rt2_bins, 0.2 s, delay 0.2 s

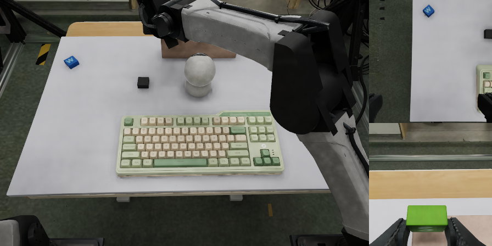R 540 66 135, 85 0 -53, 0 -100 -1, 29. L 275 336 306, 49 1 -87, 1 -100 -1, 81. Camera -47 36 550, 54 -2 -84, -2 -100 1

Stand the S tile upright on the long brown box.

0 127 128 121 127 129 129 195 128 128 128 128 128 128 0
